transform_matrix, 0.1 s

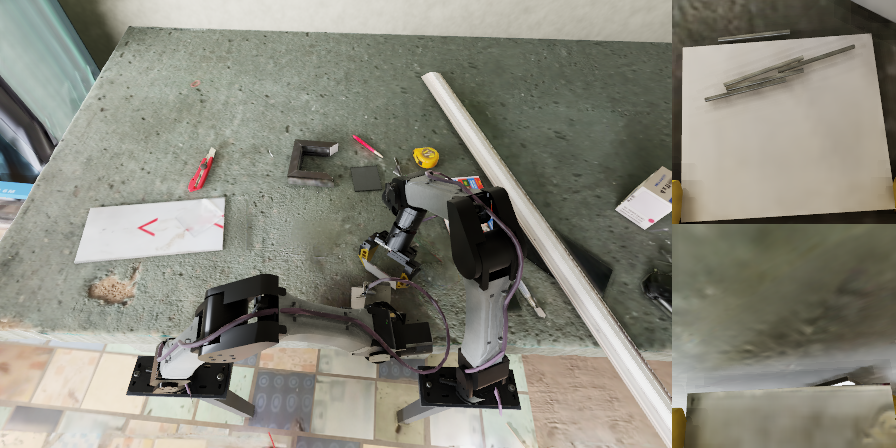R 249 -132 28, -49 29 -82, -60 -80 7, 90. L 142 -101 13, 58 -3 -82, -6 -100 0, 90. Camera -125 -12 835, 53 0 -84, 3 -100 2
right matrix: 0.630 -0.601 -0.493 0.249 -0.529 -0.796 0.295 -0.132 -0.569 0.075 -0.819 0.028; gripper: 0.090
left matrix: 0.814 -0.060 0.578 0.142 -0.051 -0.998 -0.031 -0.101 0.579 -0.004 -0.815 0.013; gripper: 0.090

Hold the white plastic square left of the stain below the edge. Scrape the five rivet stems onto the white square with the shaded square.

right matrix: 0.629 -0.634 -0.450 0.257 -0.538 -0.773 0.338 -0.128 -0.562 0.030 -0.827 0.040; gripper: 0.075
left matrix: 0.823 -0.061 0.565 0.141 -0.056 -0.998 -0.027 -0.100 0.565 -0.010 -0.825 0.009; gripper: 0.076
